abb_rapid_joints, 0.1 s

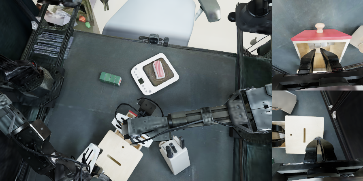R joints -45 8 18 18 38 -34, 292 -105 121, 17 46 -87, 93 -36 0, 0. L joints 16 36 -18 0 70 129, 146 -31 54, 1 -4 -100, 40 92 -3, 15. Camera 178 -6 745, -29 -4 -96, -16 99 0
T_ROB_R: MoveAbsJ [-45.0,7.9,18.0,18.4,37.8,-34.0], vmax, fine, tool0;
T_ROB_R: g_MoveTo 0.0;
T_ROB_L: MoveAbsJ [16.4,35.8,-17.7,-0.1,69.6,128.8], vmax, fine, tool0;
T_ROB_L: g_MoveTo 15.0;

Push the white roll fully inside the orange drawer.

T_ROB_R: MoveAbsJ [-45.2,8.7,18.1,17.8,38.8,-33.8], vmax, fine, tool0;
T_ROB_L: MoveAbsJ [16.9,35.0,-16.0,-0.7,66.2,130.0], vmax, fine, tool0;
T_ROB_L: g_MoveTo 23.5;
